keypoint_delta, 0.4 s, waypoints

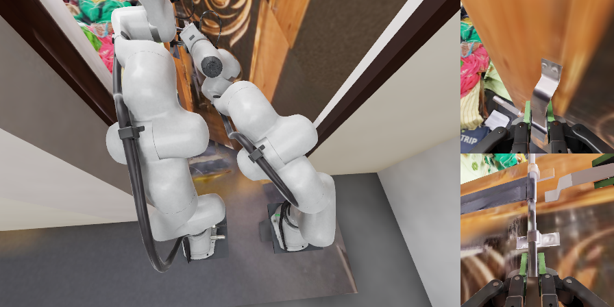R -146 551 829, -31 28 91, 13 -93 34, 16. L -247 451 875, -12 54 83, 99 0 14, 21. Camera 1610, 4 91 42, 100 -4 0

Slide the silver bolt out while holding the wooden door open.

R500505501498478506494507494 L499502501479500496520500501
